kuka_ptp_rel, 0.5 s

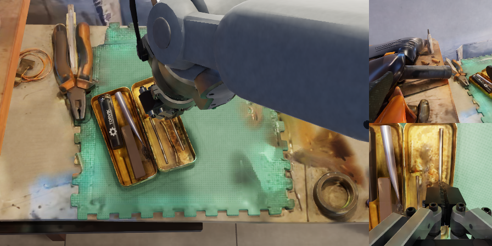R joints 23 84 -105 57 143 -38 22, 576 -25 15, 9 4 -99, 36 -93 -1, 4. L joints 102 -64 -28 -127 -19 6 -9, 419 224 221, 96 -11 -27, -12 -99 -2, 100. Camera 297 1 705, 36 -6 -93, -2 -100 6

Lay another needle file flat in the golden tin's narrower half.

R: PTP_REL {A1 0.05, A2 0.41, A3 -0.07, A4 -0.35, A5 0.49, A6 -0.29, A7 0.57}
R: GRIP(18.7)
